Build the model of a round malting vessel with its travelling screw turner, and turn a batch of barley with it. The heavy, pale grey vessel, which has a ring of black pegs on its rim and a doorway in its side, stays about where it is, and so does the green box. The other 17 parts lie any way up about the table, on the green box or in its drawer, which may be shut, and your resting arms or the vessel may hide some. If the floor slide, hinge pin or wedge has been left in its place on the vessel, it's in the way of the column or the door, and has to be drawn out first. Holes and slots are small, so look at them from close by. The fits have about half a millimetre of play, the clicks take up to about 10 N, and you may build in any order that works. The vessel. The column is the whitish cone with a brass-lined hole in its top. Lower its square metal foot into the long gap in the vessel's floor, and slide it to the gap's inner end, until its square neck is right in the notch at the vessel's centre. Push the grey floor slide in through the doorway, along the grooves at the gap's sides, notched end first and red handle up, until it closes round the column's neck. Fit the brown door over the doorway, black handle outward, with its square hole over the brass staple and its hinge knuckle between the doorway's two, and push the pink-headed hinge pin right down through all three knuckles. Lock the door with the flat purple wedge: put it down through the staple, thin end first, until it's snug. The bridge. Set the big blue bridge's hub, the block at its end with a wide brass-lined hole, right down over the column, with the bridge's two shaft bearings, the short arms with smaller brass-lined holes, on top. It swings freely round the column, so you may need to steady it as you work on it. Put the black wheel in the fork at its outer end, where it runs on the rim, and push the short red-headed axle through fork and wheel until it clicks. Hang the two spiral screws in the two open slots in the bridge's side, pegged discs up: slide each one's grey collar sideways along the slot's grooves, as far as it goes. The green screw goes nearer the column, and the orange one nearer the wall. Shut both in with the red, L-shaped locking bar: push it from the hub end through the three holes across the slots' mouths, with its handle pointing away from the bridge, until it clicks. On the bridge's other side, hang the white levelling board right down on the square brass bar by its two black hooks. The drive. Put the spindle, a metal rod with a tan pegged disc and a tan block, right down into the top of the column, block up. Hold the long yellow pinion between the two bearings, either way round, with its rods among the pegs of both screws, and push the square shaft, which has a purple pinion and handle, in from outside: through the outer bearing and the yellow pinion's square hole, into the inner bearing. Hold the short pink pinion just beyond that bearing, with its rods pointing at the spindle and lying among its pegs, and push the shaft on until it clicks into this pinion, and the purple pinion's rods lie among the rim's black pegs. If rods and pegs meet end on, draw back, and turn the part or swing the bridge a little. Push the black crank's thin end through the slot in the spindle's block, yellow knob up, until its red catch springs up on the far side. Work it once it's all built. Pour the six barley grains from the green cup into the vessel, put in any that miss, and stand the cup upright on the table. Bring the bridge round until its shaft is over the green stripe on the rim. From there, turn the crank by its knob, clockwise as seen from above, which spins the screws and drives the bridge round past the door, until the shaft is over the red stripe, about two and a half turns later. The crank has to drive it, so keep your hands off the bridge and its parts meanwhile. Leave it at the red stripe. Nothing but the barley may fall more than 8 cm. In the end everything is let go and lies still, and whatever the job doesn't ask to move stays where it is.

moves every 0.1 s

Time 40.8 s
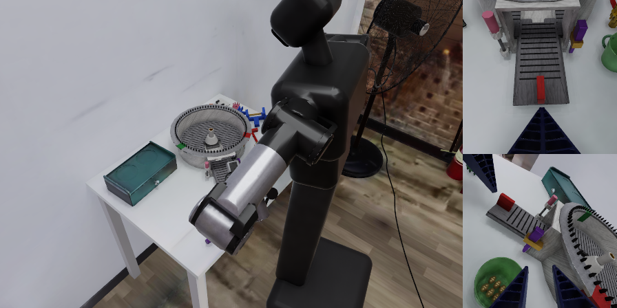C544 R521737498411535472456443569030e615668557 L498748461480564574596500527001e490661362

L501504492504500501500
L501504492503500501500
L500503493503500502500
L501503493503500501500
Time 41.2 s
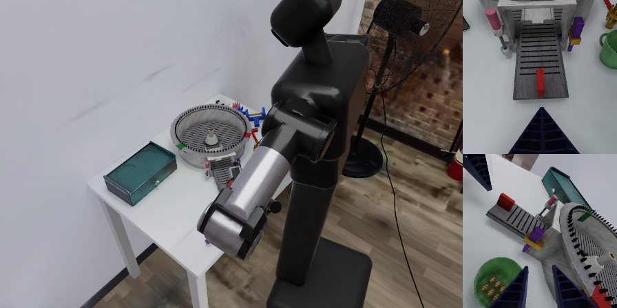C544 R521737498411535472456443569030e615668557 L498749459479559578597500526000e494662358

L501503493503499501500
L500503495
L500502497
hold
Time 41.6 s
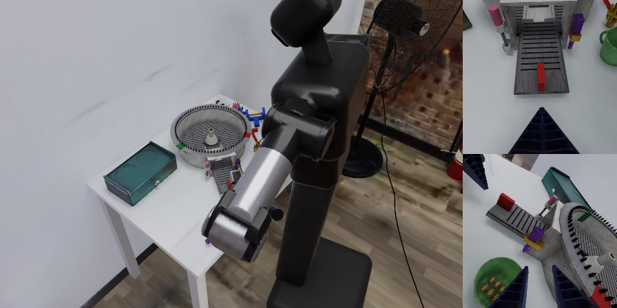C544 R521737498411535472456443569030e615668557 L499750457478557579596500527000e496662358

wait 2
L497505510
L494510519
L493507524
L493504522
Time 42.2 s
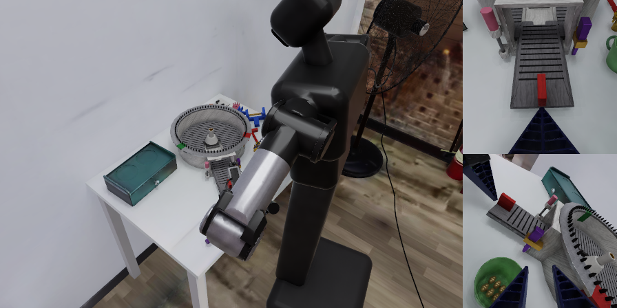C544 R521737498411535472456443569030e615668557 L496752464478557579596500527000e495667362

L493501523
L493499524
L493499524
L493500523
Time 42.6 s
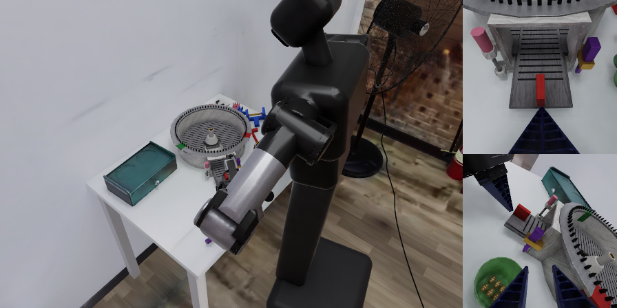C544 R521737498411535472456443569030e615668557 L494752474478557579596500527000e491671369

L493500523
L494500523
L494500522
L495500518
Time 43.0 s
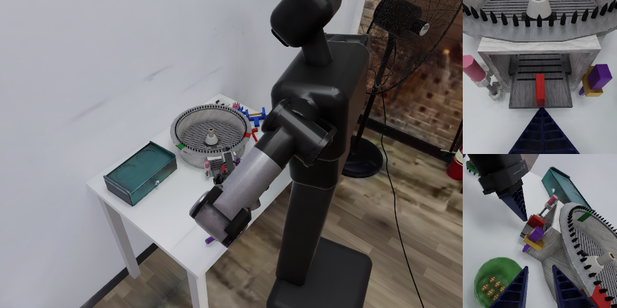C544 R521737498411535472456443569030e615668557 L491752483478557579596500527000e487674376

L495500514
L497501511
L497501509
L498501508
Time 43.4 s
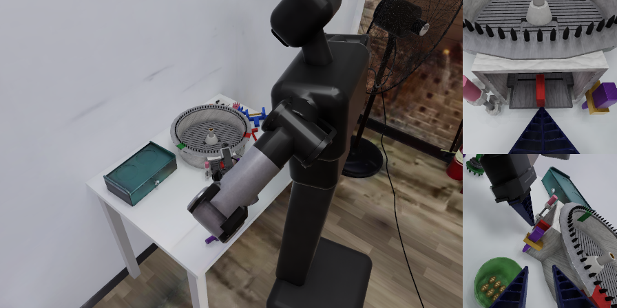C544 R521737498411535472456443569030e615668557 L490752488478557579596500527000e486676380

L498501507
L499501504
L499501504
L499501505
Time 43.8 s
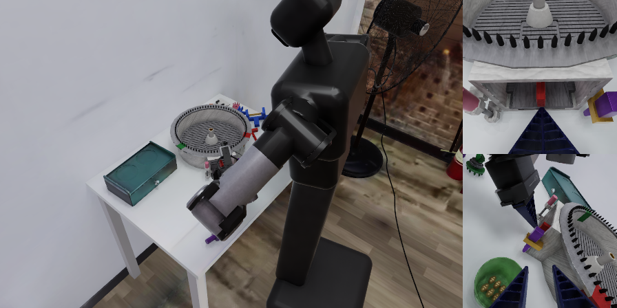C544 R521737498411535472456443569030e615668557 L489752490478557579596500527000e485676381

L499500506
L499501503
hold
hold
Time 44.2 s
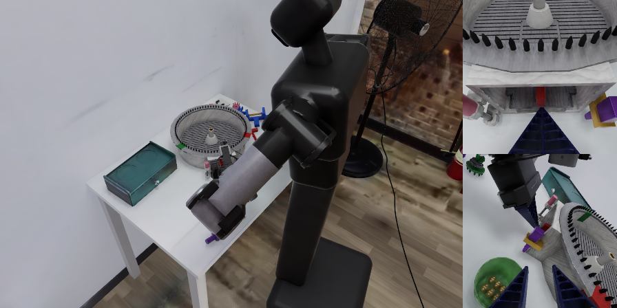C544 R521737498411535472456443569030e615668557 L489753490478557579596500527000e485676382

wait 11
L503496493
L505493484
L500489478
L494484478502500500500
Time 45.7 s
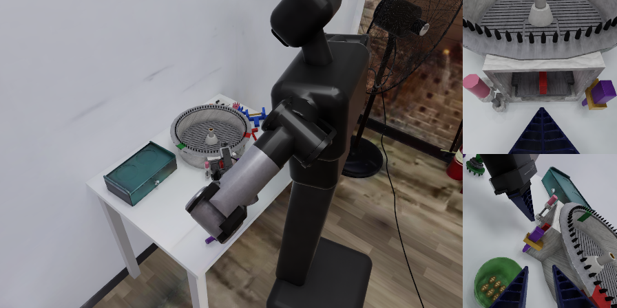C544 R521737498411535472456443569030e615668557 L489749484478556580596500527000e485672376

L483477482504500501519
L475474483504500500519
L471470485505500501524
L471471484505500502512
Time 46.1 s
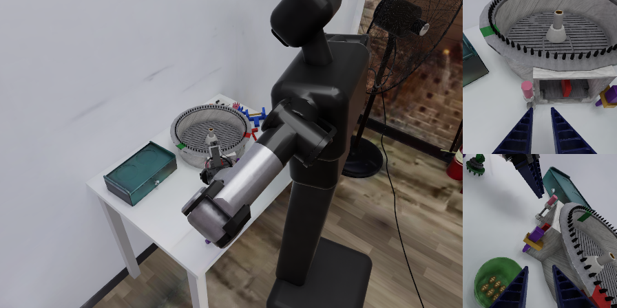C544 R521737498411535472456443569030e615668557 L479738478478550583597500526026e485662368

L484484490502499501506
L495496497
hold
hold
